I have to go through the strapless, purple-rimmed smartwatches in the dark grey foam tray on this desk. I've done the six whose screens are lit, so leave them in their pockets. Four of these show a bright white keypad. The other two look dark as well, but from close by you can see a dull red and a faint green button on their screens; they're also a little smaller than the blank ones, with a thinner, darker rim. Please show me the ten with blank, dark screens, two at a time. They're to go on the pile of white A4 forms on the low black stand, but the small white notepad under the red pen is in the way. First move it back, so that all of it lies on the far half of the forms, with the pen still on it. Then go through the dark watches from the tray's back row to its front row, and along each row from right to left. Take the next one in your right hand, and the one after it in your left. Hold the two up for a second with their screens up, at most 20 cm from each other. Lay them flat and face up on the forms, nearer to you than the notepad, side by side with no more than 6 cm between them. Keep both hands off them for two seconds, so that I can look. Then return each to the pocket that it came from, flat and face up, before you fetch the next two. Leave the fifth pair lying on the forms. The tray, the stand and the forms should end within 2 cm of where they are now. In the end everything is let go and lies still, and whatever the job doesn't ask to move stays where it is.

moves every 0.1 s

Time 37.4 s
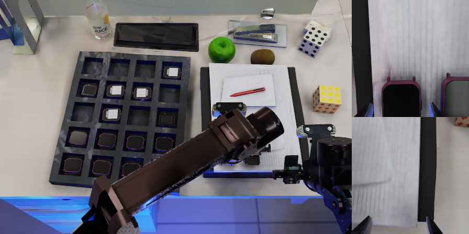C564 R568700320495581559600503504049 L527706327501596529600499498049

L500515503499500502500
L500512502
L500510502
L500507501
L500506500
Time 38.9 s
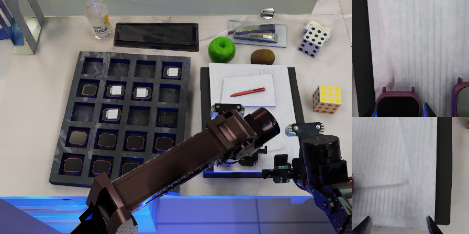C564 R560699321494581558600503507049 L524708327500596527600502493038

R471496504 L470481515501516499490
R475496503500504500500 L471486518503518497490
R481498503500504499500 L473490517503520497490
R484498502 L474491518503521497490
R488498502 L474491518503521497490
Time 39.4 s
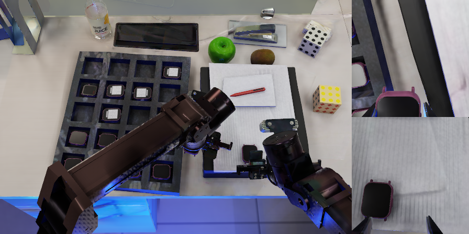C564 R548698322495581558600502505049 L506706334506597524594503467038

R490498502 L473492518503521497490
R493499502 L473494518503521497490
R494499501 L473495518503521497490
R495498501 L473496517503521497490
R496498501 L473496517504521498490
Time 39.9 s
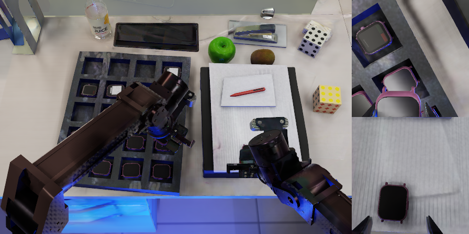C564 R544697323496581558600502505049 L490708340512597520580502441038

R496499502 L473496517504522498490
R496499501 L473496518504522498490
R497499501 L472497518504521498490
R497499501 L472497517504521498490
L472497517504522498490
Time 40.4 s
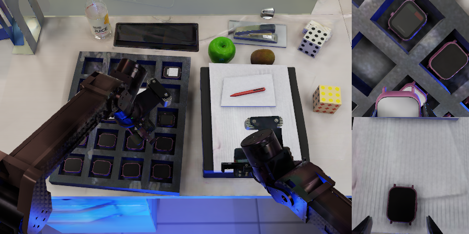C564 R541697323496581558600502504049 L473711347517597516559502419038

L472497517504522497490
R502499501 L472499516504521498490
R502499501 L472500516503521498490
L472500516503522498490
L471500516503522497490
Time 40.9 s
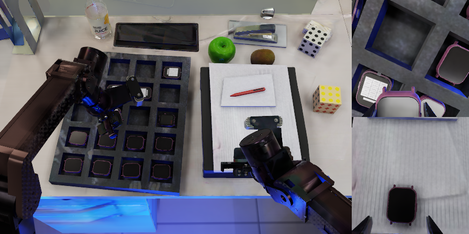C564 R541697323497581559600501504049 L456713353522597511532503405038

L471500516503522497490
L473500515503520497490
L485497510503514498490
L489497508502512498490
L490496510502512497490
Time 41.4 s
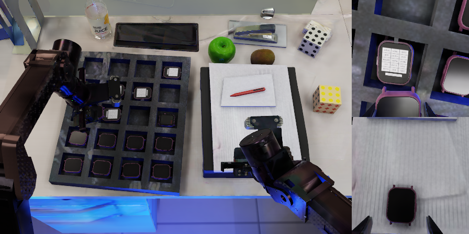C564 R541697323497581559600501503049 L445715358525597506509504400038

L487498509502511497490
L488497508502509498490
L496495506503507497490
L499495505503506497490
L498495506502505497490
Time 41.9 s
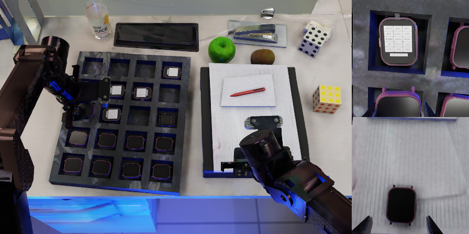C564 R541697323497581559600501503049 L439716360526597503498504400038

L497496506502504497490
L496496505502504497490
L497495506502505497490
L497495507502505497490
L500495505502503498490
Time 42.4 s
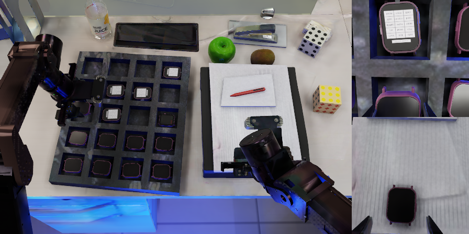C564 R541697323497581559600501503049 L436717361526596502492504400038

L503495503502502498490
L504494503502501498490
L504494503502501498490
L504494503502501498490
L504494504502500498490
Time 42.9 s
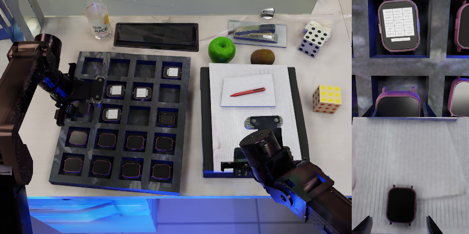C564 R541697323497581559600501503049 L436717361527596502491504400038

L504495503502500498490
L503497502
L501497501
L500498501
L500498501
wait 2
R500504501499501500500 L499502500499500500490
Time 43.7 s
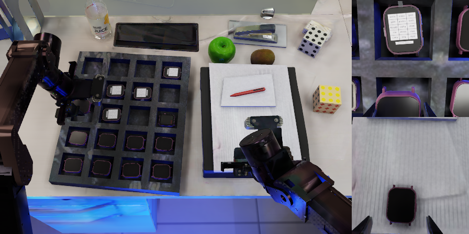C564 R541697323497581558600501503049 L436716362528596503491506401038

R500508502498502499500 L498505500
R500514505496502498500 L498509500497500499490
R500516507495502497500 L498514499496500499490
R500515508496502497500 L498517498495500500490
R500514507496502497500 L499517498495500500490
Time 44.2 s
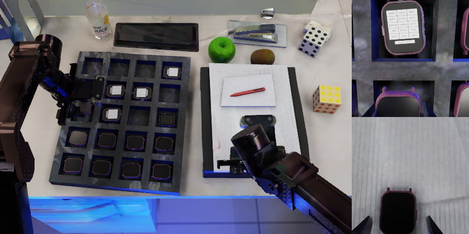C564 R541704325503585552600496501049 L436720362529596500492503400038

R501511507497502498500 L499516498496500500490
R501509506497501498500 L499514498496501500490
R500506504 L499511499497500500514
R500505503 L499509498
R500502502 L499506498
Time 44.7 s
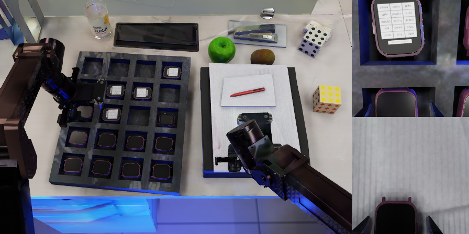C564 R541708327506587549600494499049 L436723362529596496491499400049

L499506501499500501493
R500501500499500500481 L499506502500500501493
R500501500499500500481 L499505500
R500501499499500500489 L498505499
R500501499499500500492 L498504499
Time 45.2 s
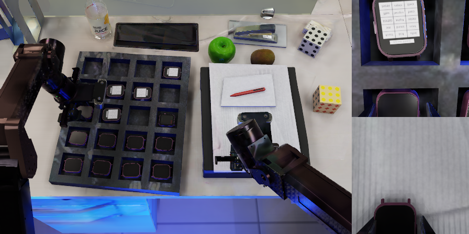C564 R541708328506587549600494499038 L436724362529596497491499400043

R500501499499500500492 L499503499
R500501499499500500492 L499503500
R500494499502500502490 L498496500500500501500
R499486500504499503490 L498488500502500500500
R489480505504493502490 L498477495505500499500
R480479510502488501490 L497467491507500498500
R470487514501482500490 L496473492506499497507
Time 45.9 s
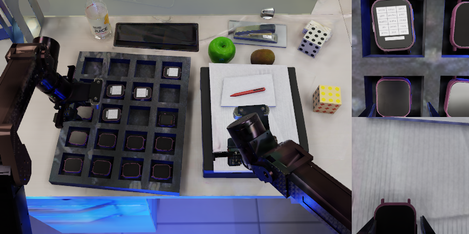C564 R537701330498585552600497508038 L435717360529596501492504400045

R466496514500478499490 L497486493503499497507
R464500515501477499490 L499495493501500497500
R463498517502477500490 L500494495502500497500
R462498518502476500490 L500492496502500497500
R462498518502476500490 L499492496502500497500
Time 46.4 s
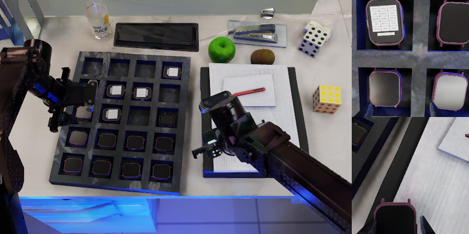C564 R521702337482586547591496542038 L433715357531595503493505400050

R462498517502476500490 L500493495502500497500
R462498516502476500490 L500493495502500497500
R462499516502476500490 L501494498502500498500
R462500515502476500490 L501495500
R463504514502476499490 L501496501
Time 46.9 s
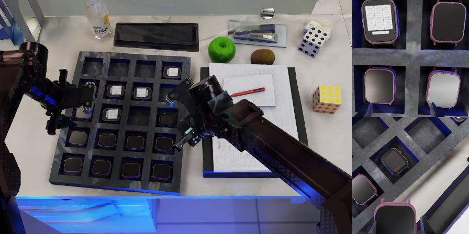C564 R504703346467586539570495571038 L433714355532595504493506400050

R463507513501477499490 L501496500
R464510513501477499490 L501496500
R465510513501477500490 L501496500
R465511512501477500490 L501498500
R465510511501477500490
